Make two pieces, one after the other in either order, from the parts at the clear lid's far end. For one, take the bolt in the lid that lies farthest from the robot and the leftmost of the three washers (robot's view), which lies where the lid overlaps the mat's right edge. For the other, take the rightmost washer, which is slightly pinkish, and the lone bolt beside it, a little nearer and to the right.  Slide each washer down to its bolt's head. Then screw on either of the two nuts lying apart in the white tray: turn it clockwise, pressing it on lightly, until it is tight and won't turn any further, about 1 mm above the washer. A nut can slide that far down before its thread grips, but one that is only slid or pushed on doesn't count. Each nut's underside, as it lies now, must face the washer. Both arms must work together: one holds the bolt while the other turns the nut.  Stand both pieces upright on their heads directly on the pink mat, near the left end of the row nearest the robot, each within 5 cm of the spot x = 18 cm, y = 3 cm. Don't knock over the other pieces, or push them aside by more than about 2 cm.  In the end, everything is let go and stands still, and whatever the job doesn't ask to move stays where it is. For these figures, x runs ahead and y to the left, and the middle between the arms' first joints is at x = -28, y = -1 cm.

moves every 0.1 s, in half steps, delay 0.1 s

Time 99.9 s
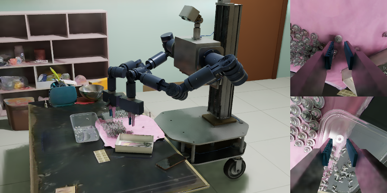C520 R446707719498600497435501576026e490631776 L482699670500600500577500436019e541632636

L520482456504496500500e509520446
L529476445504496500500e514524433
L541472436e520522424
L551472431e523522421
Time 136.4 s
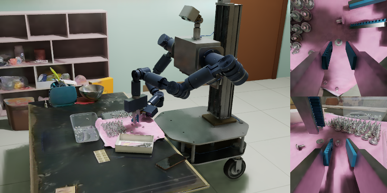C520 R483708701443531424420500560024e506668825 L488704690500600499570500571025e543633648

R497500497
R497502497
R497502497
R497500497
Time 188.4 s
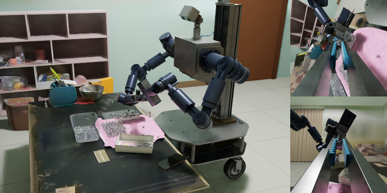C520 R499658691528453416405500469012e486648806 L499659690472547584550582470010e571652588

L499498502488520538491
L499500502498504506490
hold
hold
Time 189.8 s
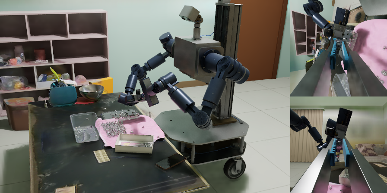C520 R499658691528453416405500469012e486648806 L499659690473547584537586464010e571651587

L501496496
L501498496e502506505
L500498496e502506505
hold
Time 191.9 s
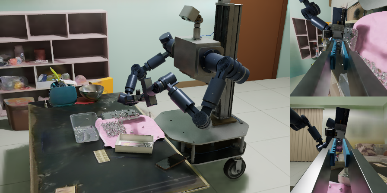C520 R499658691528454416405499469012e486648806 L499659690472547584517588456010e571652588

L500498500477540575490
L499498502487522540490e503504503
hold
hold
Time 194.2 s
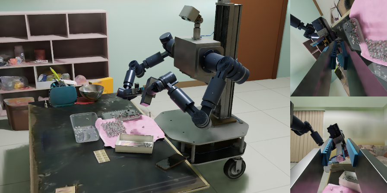C520 R497649700528453416405500468026e481643818 L499658691473547584472579446009e570651588

R493484512
R497494507
Re504506506
hold
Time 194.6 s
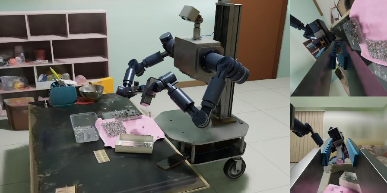C520 R496646702528453416405500468026e480642821 L499658691473547584472579446009e570651588

hold
hold
L496506499499498497491e499502502
L484522498497494490491e491502512
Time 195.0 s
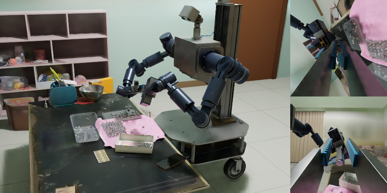C520 R496646702528453417405499468026e481642822 L498659691472548583472579446009e569651588

L470542501492490482491e479502527
L457560501488484476491e468500539
L451574501483480470491e460498549
L451586501479478464491e454494562
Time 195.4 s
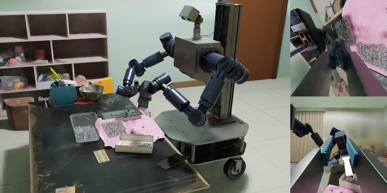C520 R496646702528453417405499468026e481642822 L491670690473558577491578438009e565651595

L455590500476474461491e451490569
L463588497472470460491e451484576
L472586494468468460491e450478582
L484576492465468461491e453472585
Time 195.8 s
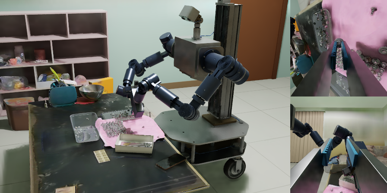C520 R496646702528453417405499468026e481642822 L482690689479579557528561426009e555648610

L495564485464468465491e458466585
L503550482462466469491e465464583
L508536478461468473491e470462581
L513520477463472480491e477462573
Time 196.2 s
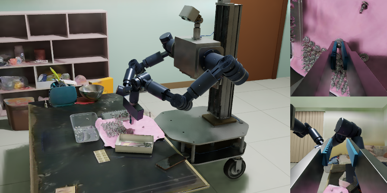C520 R496646702528453417405499468026e481642822 L481704685491596528561527425009e546642627

L515508478467474486491e484466560
L514500480472480490491e488470549
L510496485479486492491e492478538
L505496491489492496491e496488522
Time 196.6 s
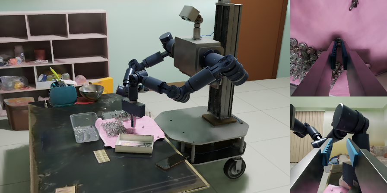C520 R496646702528453417405499468026e481642822 L484706679500600502576501435009e543635640

Le500496506
hold
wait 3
L500504500
L500508500
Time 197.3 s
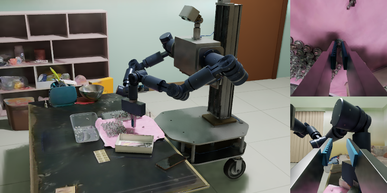C520 R496646702528453417405499468026e481642822 L485706679501600500577499436009e542634642

L500510500
L500508500
L500506500
L500506500
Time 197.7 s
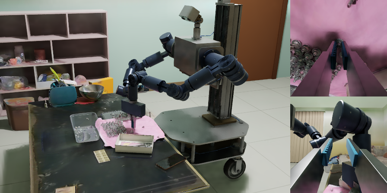C520 R496646702528453417405499468026e481642822 L484707678500600500577500436009e542634642

L500506500
L500506500
hold
L500502500
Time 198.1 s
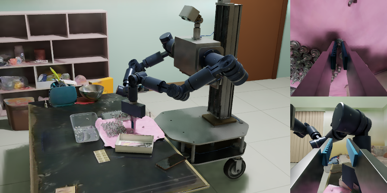C520 R496646702528453417405499468026e481642822 L484708678500600500577500437009e543634642

L500504500e505508508
L500506500e505508508
L501506503
L499504502
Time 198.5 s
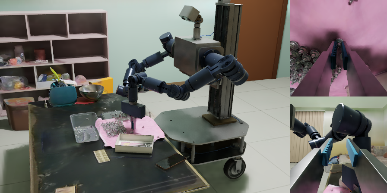C520 R496646702528453417405499468026e481642822 L484709678500600500577500436009e543635643

L500504500
hold
L500502500
L500504500
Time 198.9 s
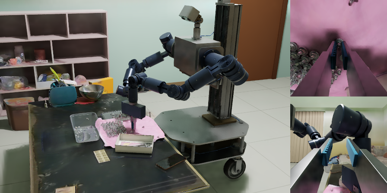C520 R496646702528453417405499468026e481642822 L484710679500600500577499436009e543636644

L500506500
hold
hold
hold
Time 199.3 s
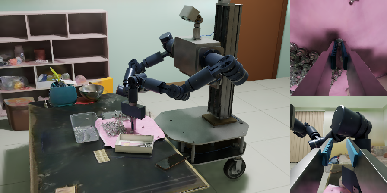C520 R496646702528453417405499468026e481642822 L484711679500600500577500436009e543636644

hold
L500500500500500500514
L500500500500500500509
hold
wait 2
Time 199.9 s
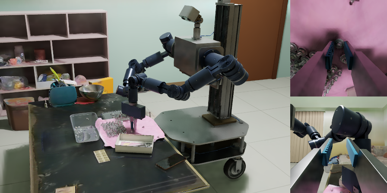C520 R496646702528453417405499468026e481642822 L484711679500600500577500436018e543636644

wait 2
L500488500
L500476500
L500472500
L500474500
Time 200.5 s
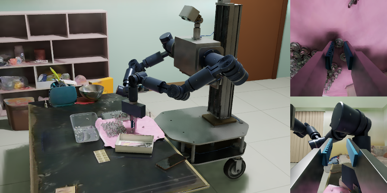C520 R496646702528453417405499468026e481642822 L485708679500600500577500436018e543635643

L498476499
L498474499
L500472500
L500474500
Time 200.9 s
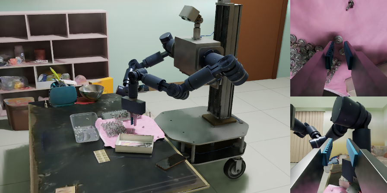C520 R496646702528453417405499468026e481642822 L485702679500600500577499436018e542634643

L500488500
hold
hold
hold
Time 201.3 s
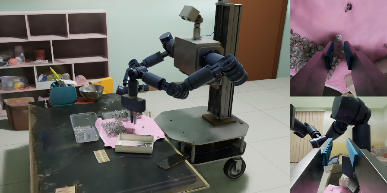C520 R496646702528453417405499468026e481642822 L484700679500600500577499436018e542633643

hold
hold
hold
hold
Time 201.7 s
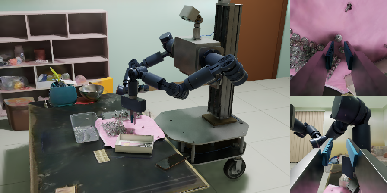C520 R496646702528453417405499468026e481642822 L484700679500600500577499436018e542633643

hold
hold
hold
hold
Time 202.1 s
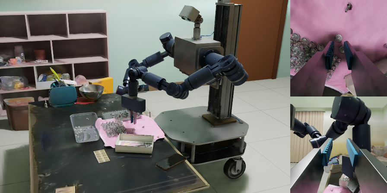C520 R496646702528453417405499468026e481642822 L484700679500600500577499436018e542633643

hold
hold
hold
hold
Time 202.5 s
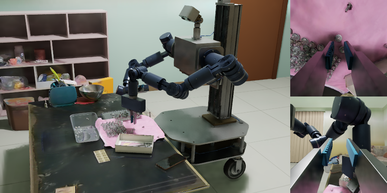C520 R496646702528453417405499468026e481642822 L484700679500600500577499436018e542633643

done
